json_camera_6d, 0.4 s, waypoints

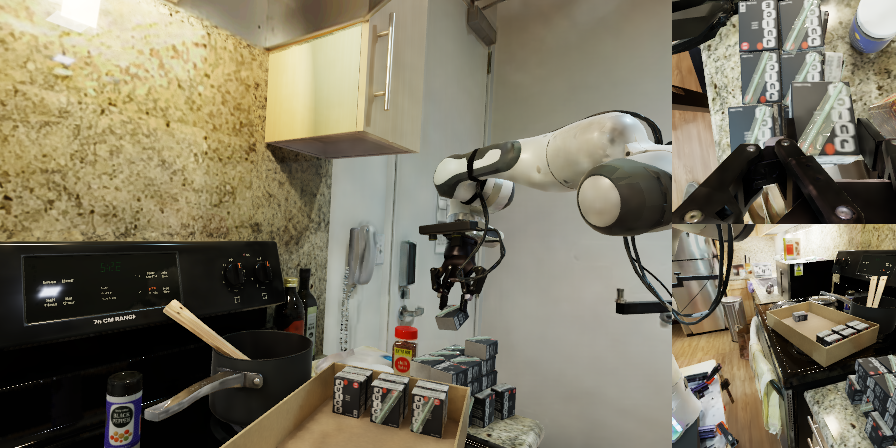R 267 189 929, -24 91 -35, -67 11 73, 48. Camera 325, 5 -100 0
{"arm": {"position": [0.267, 0.189, 0.929], "rotation": [-0.699, -0.410, -0.586, -0.675, 0.107, 0.730], "gripper": 0.048}}

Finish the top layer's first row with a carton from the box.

{"arm": {"position": [0.275, 0.222, 0.920], "rotation": [-0.700, -0.398, -0.593, -0.676, 0.104, 0.729], "gripper": 0.036}}
